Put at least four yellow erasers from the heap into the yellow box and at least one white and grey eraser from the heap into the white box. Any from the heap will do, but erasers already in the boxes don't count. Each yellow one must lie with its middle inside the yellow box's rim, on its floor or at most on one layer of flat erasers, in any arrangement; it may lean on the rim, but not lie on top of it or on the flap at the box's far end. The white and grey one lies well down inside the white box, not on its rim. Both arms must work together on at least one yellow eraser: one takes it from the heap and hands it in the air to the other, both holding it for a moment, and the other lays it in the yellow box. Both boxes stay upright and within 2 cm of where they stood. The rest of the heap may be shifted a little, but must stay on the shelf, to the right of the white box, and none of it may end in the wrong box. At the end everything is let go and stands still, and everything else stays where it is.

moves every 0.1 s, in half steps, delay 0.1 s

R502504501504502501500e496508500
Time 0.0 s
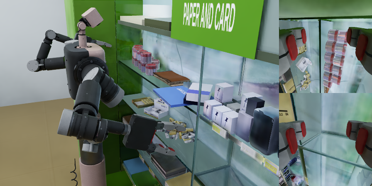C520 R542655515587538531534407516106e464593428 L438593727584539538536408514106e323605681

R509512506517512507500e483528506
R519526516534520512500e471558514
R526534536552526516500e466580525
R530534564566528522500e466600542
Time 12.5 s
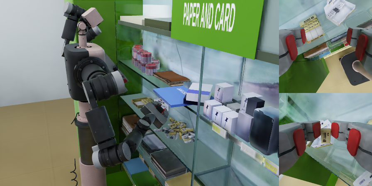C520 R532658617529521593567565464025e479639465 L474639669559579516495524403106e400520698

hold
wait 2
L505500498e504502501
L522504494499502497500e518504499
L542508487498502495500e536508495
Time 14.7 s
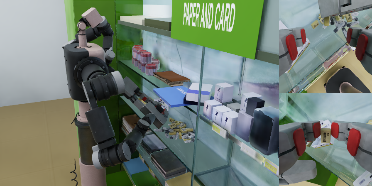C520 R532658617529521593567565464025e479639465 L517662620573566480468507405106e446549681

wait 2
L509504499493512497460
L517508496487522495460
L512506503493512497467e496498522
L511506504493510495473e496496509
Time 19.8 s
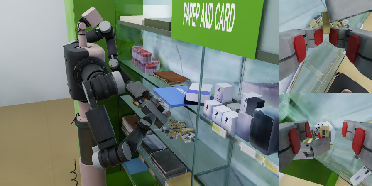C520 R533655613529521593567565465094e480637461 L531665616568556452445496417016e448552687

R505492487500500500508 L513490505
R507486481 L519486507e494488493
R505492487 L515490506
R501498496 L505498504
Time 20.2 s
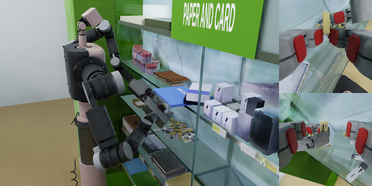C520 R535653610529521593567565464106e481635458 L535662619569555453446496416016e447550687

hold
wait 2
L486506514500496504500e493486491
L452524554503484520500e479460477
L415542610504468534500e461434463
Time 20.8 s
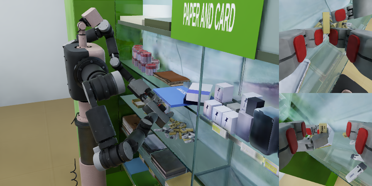C520 R535653610529521593567565464106e481634458 L532664622568558455449494414016e445547685

L398538668507452535500e447424451
L397524704512442530500e438428450
L411500695512444520500e442442455
L444490630509464510500e461464469
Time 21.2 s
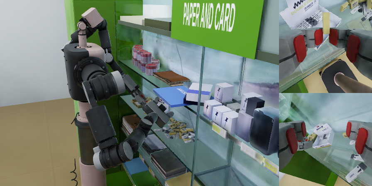C520 R535653610529521593567565464106e481634458 L510671658563576483487490401016e435533676

L480494550503488503500e486488488
L499498508
hold
hold
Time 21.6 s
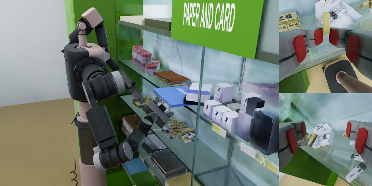C520 R535653610529521593567565464106e481634458 L506670670562578492497492400016e431529673

hold
L496504533501494503500e498498506
L484514604502480512500e497494535
L467522648501472520500e493490562
L469516621500478517500e493494551
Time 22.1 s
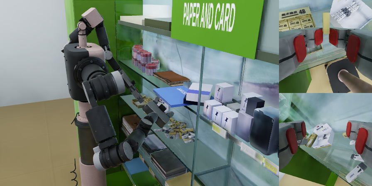C520 R535653610529521593567565464106e481634458 L502672684557582498507493400016e430529676

L486506552500490506500e497498523
L498500510
hold
hold
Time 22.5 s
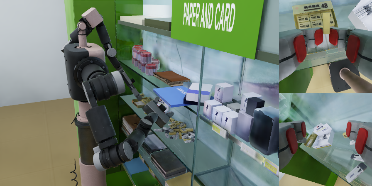C520 R535653610529521593567565464106e481634458 L500673695553585502514493401016e430528682

hold
R500500500500498496500e500500500
R508502497496494483500e503498499
R516508491491488468500e507496499
R519514486487482456500e510496497
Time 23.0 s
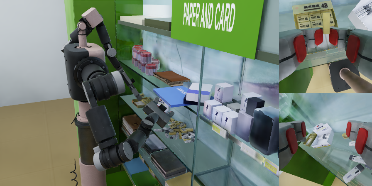C520 R535653609527520594574558466106e481634457 L500673695553585502514493401016e430528682

R523520479485480451500e510494497
R524524473485478447500e512494498
R525530465483478446500e512494496
R520532461483478450500e512494496
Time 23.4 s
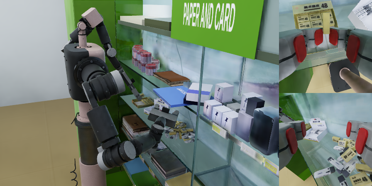C520 R539657604520522596595521476106e484633457 L500673695553585502514493401016e430528682

R516530459486478455500e510494497
R514526460489482463500e507496499
R509522467491486473500e505498498
R504516480495492485500e504498500
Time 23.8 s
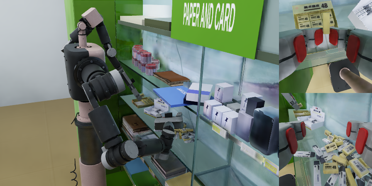C520 R542663596513525596599489490106e485632456 L500673695553585502514493401016e430528682

R503506493e502500501
R499504497
R498504499
R498504499
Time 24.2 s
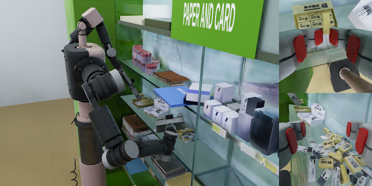C520 R543664595512526596598484492106e486632456 L500673695553585502514493401016e430528682

R499504497
R499504497
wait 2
R503510503504500500460 L500504500497496501500
R507520505510498497460 L500510500496492505500
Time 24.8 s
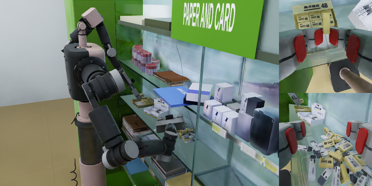C520 R543664594512526596598483492089e485632457 L499674695553585502515493401016e430528682

R508524507512500496490 L500510500496492505500
R510524508512500496495 L500510500495492502500
R508524507510500497509 L500510500495492502500
R508522507510500497500 L500510500497494503500
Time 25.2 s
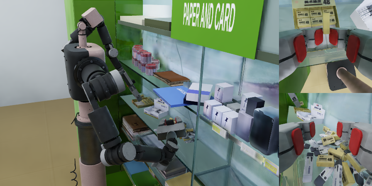C520 R545670596512517598598481492060e483638464 L499676695551586502521490403016e431529681

R507522509507500499500 L500510500497496503500
R510526508 L500510500
R503518508 L499510502499496502500
R502516505 L500510500
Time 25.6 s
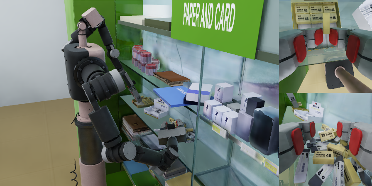C520 R547674597512513598598480490060e483641470 L499678695549587501524488404016e433530681

R503510503 L500510500
R503506503 L500510500
R501506503 L500510500
R499506502 L500508500
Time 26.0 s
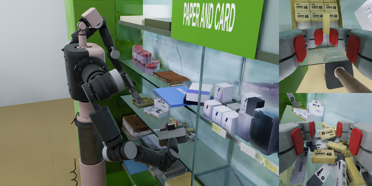C520 R547676598512513598597480491059e484641472 L499680695548588502526488404016e434532681

R499504502502500501484 L500504500498500499520
R500502500502500501484 L500500500498500499520
hold
hold
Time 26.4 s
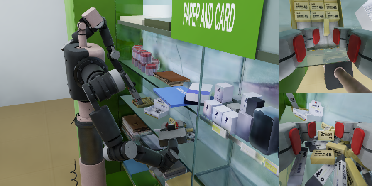C520 R547676598512512599597480490038e484642473 L499681695549587502526488404037e435533683

L500498500
hold
R499490497 L500490500
R498480495 L500482500
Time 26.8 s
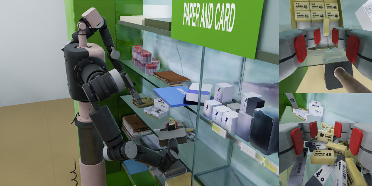C520 R547676598512512599597480490041e484641473 L499681695548587502525488404033e434532682

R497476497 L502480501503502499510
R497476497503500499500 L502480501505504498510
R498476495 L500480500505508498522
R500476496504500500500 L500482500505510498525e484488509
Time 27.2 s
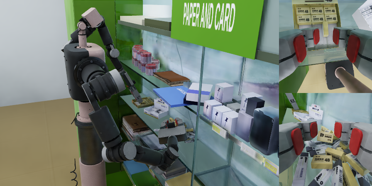C520 R547671598512511599597480490041e483641470 L499677695549587502523490403049e432530681

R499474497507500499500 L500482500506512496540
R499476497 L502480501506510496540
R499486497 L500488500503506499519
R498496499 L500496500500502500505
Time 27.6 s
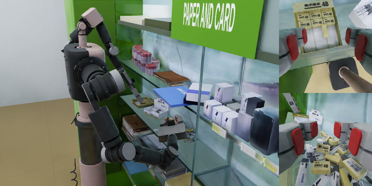C520 R546666597512508599597479490041e483641469 L499673695551586502515493401104e429527682

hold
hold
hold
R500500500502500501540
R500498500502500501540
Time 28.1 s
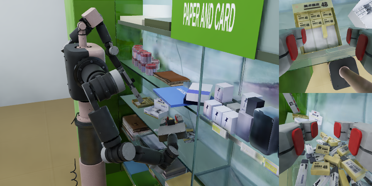C520 R546666597512508599597480490054e482641469 L499673695551586502515493401106e429527682

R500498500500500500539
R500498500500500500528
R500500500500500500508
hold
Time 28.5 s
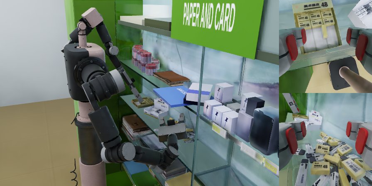C520 R547666597512508599597480489106e482641469 L499673695551586502515493401106e428527682

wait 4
R494502504e499500502
R480510518496498500500e496500500
R460520531489494500500e494500498
R442522542487494499500e491500496
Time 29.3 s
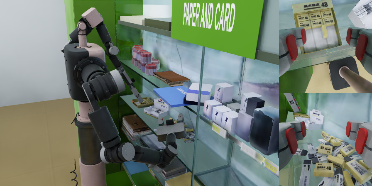C520 R544667599511510599597480491106e482641469 L499673695551586502515493401106e428527682

R435520549486496499500e485500494
R425508554486496497500e485500494
R423490553491498494500e483500493
R424470551496500494500e481500493
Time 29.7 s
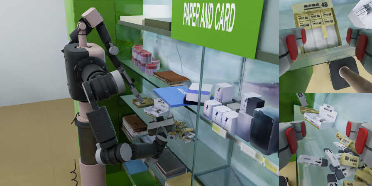C520 R529670610509520597597477496106e479641467 L499673695551586502515493401106e428527682

R429448547500504494500e481500493
R437426539507506494500e481500493
R445412530512506498500e481500493
R455408521513508499500e483500493
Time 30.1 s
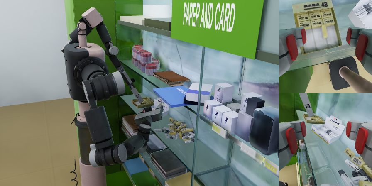C520 R515658620514518597596474491106e475641466 L499673695551586502515493401106e428527682

R465412512513508499500e485500494
R474428505513506501500e489500496
R488458502507504499500e494500498
R495486502e503498499
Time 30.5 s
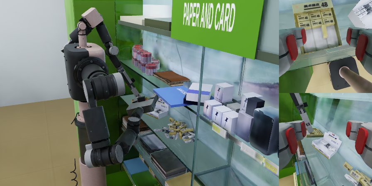C520 R509642622519509598595474484106e472641465 L499673695551586502515493401106e428527682

hold
hold
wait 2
R504498501501502503500e501500503
R513494510503504508500e504504510
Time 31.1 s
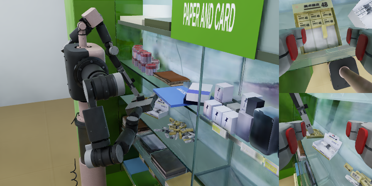C520 R509641622519509598595475483106e472641465 L499673695551586502515493401106e428527682

R527488519506508513500e515506521
R538486528507510520500e522508532
R543488539507512525500e525510545
R544492546508514529500e530510555
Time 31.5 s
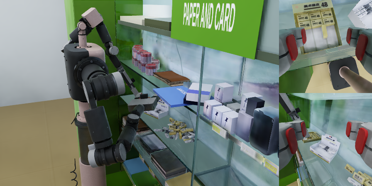C520 R516639627525507596596488476106e476642470 L499673695551586502515493401106e428527682

R544498552508516533500e536508562
R542510558505516536500e541502570
R532522560500514537500e542496577
R523534561495514535500e545490582
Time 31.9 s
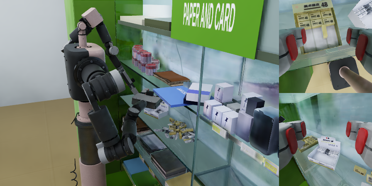C520 R526641638535512593592515464106e483643484 L499673695551586502515493401106e428527682

R513546559491516533500e545482587
R505554552487516532500e542474588
R501560541481516525500e540466589
R502564527478518517500e536458588
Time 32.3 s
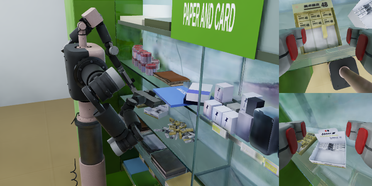C520 R529653649542530586580533450106e493639503 L499673695551586502515493401106e428527682

R507558509477520510500e531454584
R513554490474522505500e523450578
R523542475475522499500e518448574
R532528463474524494500e512446567
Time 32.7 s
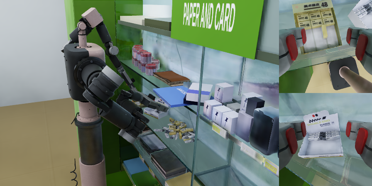C520 R532667649552549570567528431106e499629520 L499673695551586502515493401106e428527682

R541510452477526488500e505448562
R544492449481524484500e503452553
R546486445483522483500e500456543
R539476451487518484500e499462536
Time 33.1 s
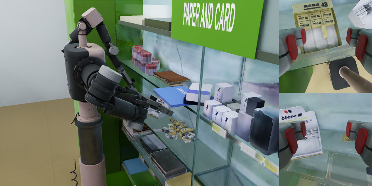C520 R542670637568554549553509416106e500619533 L499673695551586502515493401106e428527682

R534472458491516486500e496470526
R527474470494512489500e494478521
R513484484496506494500e496488511
R504494495e498496506
